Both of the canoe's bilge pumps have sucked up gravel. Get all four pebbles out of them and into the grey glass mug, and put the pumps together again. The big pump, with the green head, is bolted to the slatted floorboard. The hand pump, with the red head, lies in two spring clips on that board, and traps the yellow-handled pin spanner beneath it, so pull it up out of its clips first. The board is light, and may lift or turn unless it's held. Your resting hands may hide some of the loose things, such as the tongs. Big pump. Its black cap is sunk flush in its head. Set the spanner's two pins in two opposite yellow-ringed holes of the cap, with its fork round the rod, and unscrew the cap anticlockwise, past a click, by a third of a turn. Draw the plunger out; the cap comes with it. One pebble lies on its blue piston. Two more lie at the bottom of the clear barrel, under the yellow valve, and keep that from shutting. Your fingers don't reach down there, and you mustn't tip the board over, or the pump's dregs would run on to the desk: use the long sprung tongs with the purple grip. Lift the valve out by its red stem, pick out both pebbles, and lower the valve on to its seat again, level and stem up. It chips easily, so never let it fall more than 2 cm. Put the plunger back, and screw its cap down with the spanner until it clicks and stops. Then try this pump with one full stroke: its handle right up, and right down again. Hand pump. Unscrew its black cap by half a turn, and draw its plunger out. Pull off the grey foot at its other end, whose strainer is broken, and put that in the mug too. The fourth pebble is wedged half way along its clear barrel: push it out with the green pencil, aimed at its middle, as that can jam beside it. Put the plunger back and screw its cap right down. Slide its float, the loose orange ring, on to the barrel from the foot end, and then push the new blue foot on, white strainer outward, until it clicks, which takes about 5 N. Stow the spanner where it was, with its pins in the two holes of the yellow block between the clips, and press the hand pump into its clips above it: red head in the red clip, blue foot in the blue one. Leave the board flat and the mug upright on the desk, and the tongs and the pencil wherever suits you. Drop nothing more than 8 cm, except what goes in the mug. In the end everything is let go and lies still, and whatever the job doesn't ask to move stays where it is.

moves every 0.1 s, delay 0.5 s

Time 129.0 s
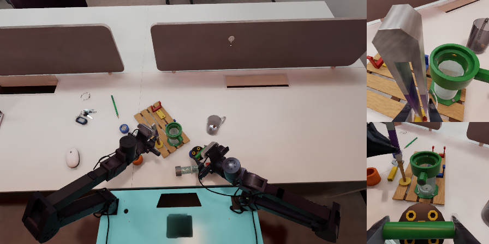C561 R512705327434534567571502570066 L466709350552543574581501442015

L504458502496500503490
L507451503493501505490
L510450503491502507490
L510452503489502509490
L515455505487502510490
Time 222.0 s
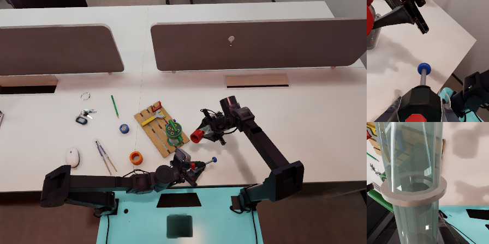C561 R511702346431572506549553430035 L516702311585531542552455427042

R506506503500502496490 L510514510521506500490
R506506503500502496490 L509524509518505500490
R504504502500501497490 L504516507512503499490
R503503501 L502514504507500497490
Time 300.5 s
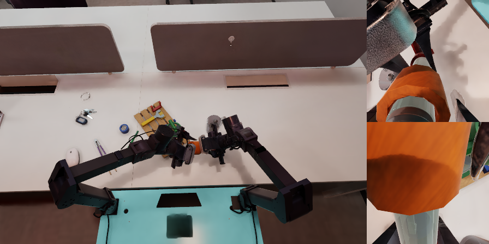C561 R518716334435575506484479596035 L507703330579558518476557422071

R510508504499505494490 L474510514492488508500
R510508503499505494490 L470510516491485508500
R510508503499505494490 L474509514492487507500
R510508504499505494490 L473510513492487508500
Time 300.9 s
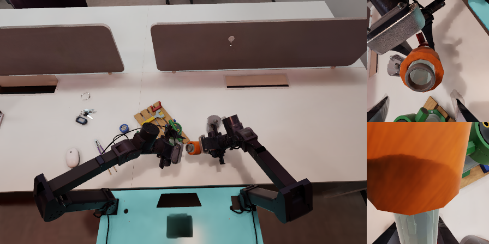C561 R518716334435575506484479596035 L495697329577560521478555420071

R510508504499505494490 L470510516491486508500
R510508504499505494490 L474510513492488507500
R510508504499505494490 L474511512491487508500
R510508504499505494490 L470512515490485508500
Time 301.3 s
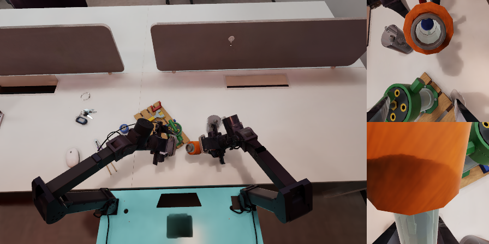C561 R518716334435575506484478596035 L486701335568569526487546412071

R510508504499505494490 L474510513492487507500
R508507502499504495490 L473511512491487507500
R505505501499503497490 L469511515490485508500
R503503500 L473510511492487507500
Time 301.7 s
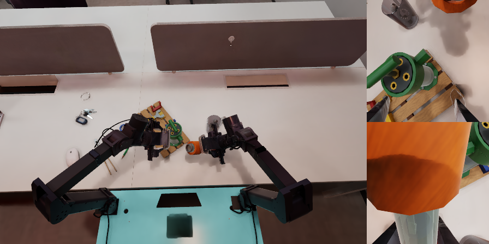C561 R518716334435575506484478596035 L476704341557577529498536407071

R503502500 L473510510491487507500
R502502500 L470510513490485507500
R502502500 L474509511491488506500
R502502501 L473509510491488507500
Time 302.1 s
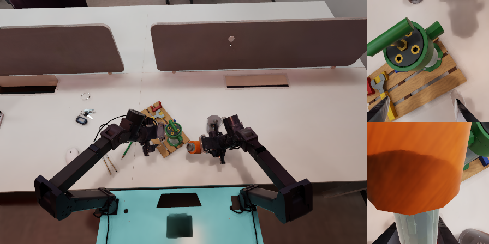C561 R520717335438578508487479597035 L465708348546584530512528405071

R502501501 L469510513490486507500
R502501501 L473510510491487507500
R502501501 L473510509491487507500
R502501501 L470510511489485507500
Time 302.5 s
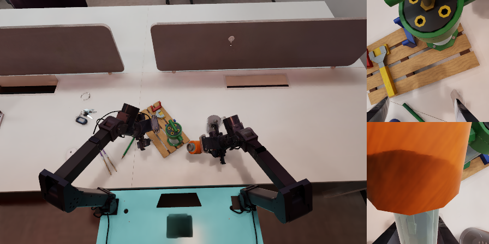C561 R520717335438578508487480597035 L457711352536589529524521405071

R502501501 L472509509491487506500
R502501501 L472509508490487506500
L469509511489486507500
L471509509490488506500
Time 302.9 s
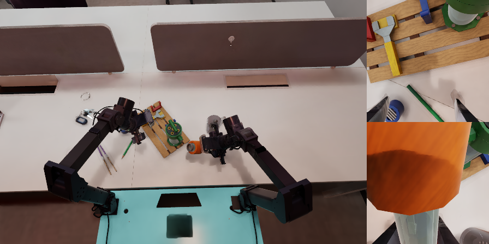C561 R520717335438578508487480597035 L447714358526593525537515408071

L471509507490488506500
L472508508489488506500
L472508508490488506500
L481505501492492504500
